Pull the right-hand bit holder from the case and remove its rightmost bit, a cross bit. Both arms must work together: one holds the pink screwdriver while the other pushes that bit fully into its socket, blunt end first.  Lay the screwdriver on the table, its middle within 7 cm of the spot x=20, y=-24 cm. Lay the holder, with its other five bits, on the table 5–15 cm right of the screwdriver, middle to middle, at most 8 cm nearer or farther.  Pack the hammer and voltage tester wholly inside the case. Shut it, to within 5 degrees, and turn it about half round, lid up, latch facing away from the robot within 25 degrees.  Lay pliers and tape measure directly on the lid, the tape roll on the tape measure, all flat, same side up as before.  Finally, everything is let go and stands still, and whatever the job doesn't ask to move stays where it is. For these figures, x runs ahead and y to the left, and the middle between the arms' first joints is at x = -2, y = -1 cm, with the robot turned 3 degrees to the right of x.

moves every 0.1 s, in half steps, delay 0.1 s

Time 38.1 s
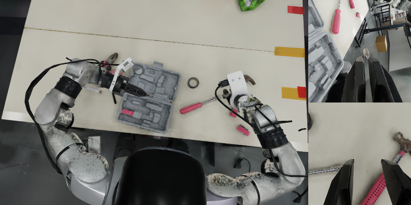C578 R564676301504582558595480522033e572628236 L490654290590534474524410464004e432627269

R520478495509526509500e498520484
R520480495507522507500e498516486
R520482495507520505500e498512488
R518484496506516503500e499510490
R513486494504512501500e499508490
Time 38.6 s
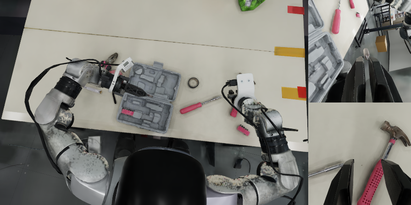C578 R568675299511581558599485503033e572632233 L490654290590534474524410464004e432627269

R506486499504506501500e499504496
R500488502e500500498
R501492504
R499492504
R499492504
